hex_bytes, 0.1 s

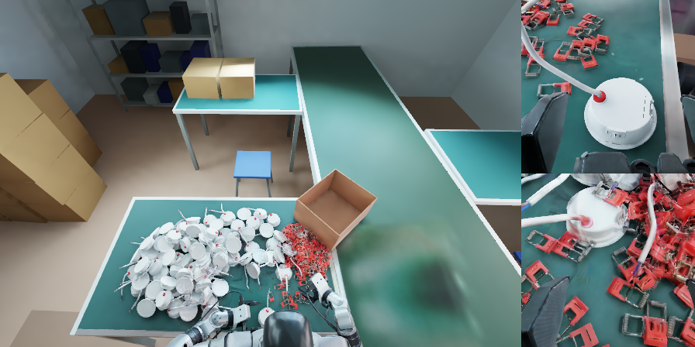R 177 1025 274, -53 59 61, 77 4 63, 76. L -19 1018 153, 91 39 12, 14 -2 -99, 75. Camera 1085, -1 76 65, 100 1 0

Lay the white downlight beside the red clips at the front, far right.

8097FB80F8088087F70FD8097F77F37DB805808101
